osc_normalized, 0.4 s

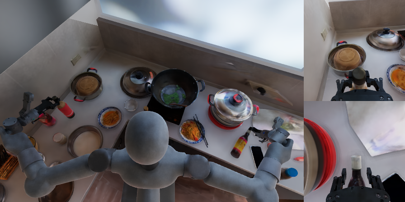R 300 -709 89, 44 -10 -89, -60 -77 -21, 48. L 349 622 277, 88 -37 -32, -39 -92 0, 29. Camera -130 -17 1145, 51 3 -86, 7 -100 1

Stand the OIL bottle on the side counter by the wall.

[0.000, 0.000, 0.000, 0.000, 0.000, 0.000, -0.36, 0.006, 0.005, 0.009, 0.001, 0.006, 0.070, 1.00]
